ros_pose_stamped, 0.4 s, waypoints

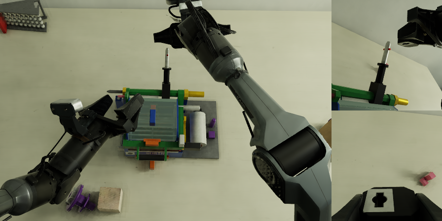R 500 -78 198, 59 -5 -81, 8 -99 11, 45. L 320 73 199, 84 -51 -17, -29 -70 65, 99. Camera 3 2 849, 42 -3 -91, 0 -100 4
right_pose: {position: {x: 0.5004, y: -0.0780, z: 0.1982}, orientation: {x: 0.949, y: 0.054, z: 0.306, w: 0.042}}
right_gripper: {position: 0.0449}
left_pose: {position: {x: 0.3203, y: 0.0734, z: 0.1985}, orientation: {x: 0.762, y: 0.070, z: 0.518, w: 0.382}}
left_gripper: {position: 0.0988}

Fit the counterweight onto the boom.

right_pose: {position: {x: 0.5051, y: -0.0410, z: 0.2019}, orientation: {x: 0.939, y: 0.006, z: 0.344, w: 0.006}}
right_gripper: {position: 0.0000}
left_pose: {position: {x: 0.3203, y: 0.0742, z: 0.1979}, orientation: {x: 0.761, y: 0.072, z: 0.520, w: 0.381}}
left_gripper: {position: 0.0994}
